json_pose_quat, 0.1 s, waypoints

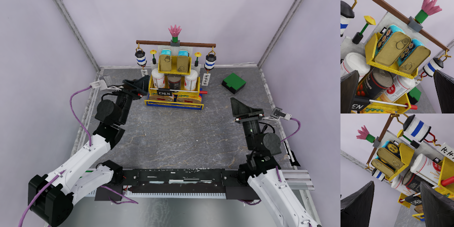R 255 -227 300, 95 12 30, 32 -45 -83, 50. L 333 161 355, 94 -22 24, -33 -71 62, 84. Camera -108 16 857, 49 3 -87, 1 -100 -3
{"right": {"position": [0.255, -0.227, 0.300], "rotation": [0.450, -0.529, 0.265, -0.669], "gripper": 0.050}, "left": {"position": [0.333, 0.161, 0.355], "rotation": [0.352, 0.599, 0.143, 0.705], "gripper": 0.084}}

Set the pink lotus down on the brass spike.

{"right": {"rotation": [0.449, -0.532, 0.264, -0.668], "gripper": 0.051}, "left": {"position": [0.294, 0.199, 0.303], "rotation": [0.409, 0.583, 0.231, 0.663]}}
